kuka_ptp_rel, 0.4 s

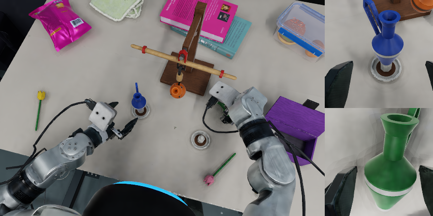R joints -79 -32 68 43 19 51 51, 383 -143 20, 19 7 -98, 85 -51 13, 55. L joints 8 57 1 -42 -56 31 9, 279 146 93, 83 -38 -41, -42 -91 -1, 67. Camera 88 -9 693, 36 9 -93, 25 -97 0

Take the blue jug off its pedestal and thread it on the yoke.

R: PTP_REL {A1 -4.14, A2 -8.34, A3 -0.82, A4 -15.96, A5 2.19, A6 10.31, A7 2.60}
R: GRIP(56.3)
L: PTP_REL {A1 -13.44, A2 -5.79, A3 -10.25, A4 10.73, A5 4.26, A6 0.56, A7 -0.40}
L: GRIP(66.3)
